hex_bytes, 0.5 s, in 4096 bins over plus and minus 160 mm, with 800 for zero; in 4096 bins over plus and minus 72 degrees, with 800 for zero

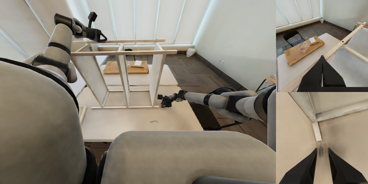R 239 639 442, -37 92 9, 21 -1 98, 32. L -235 128 667, 59 39 70, 76 1 -65, 0. Base. Camera 678, 0 71 70, 100 0 0

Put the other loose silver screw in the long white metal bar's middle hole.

7B77F98967FF7FB804A4D800800800800800800FFF800800800
